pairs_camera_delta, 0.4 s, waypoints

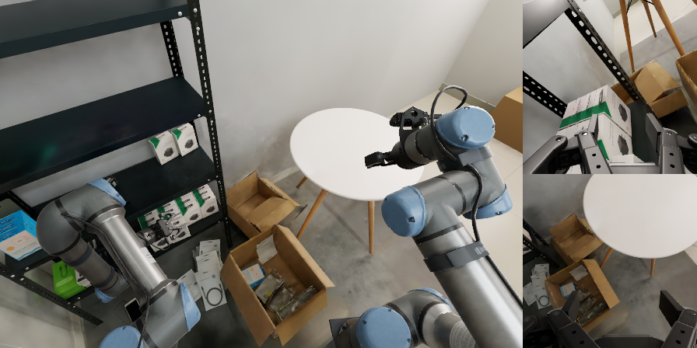R 351 -27 753, -2 17 98, 100 -4 3, 88. L -396 224 1309, 58 -29 76, 49 87 -4, 55. Camera 1759, -1 -66 -75

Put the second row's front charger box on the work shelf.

L: position x=-80 y=+49 z=+47 rotation rx=-4.5 ry=-6.6 rz=-1.3 grip=-1
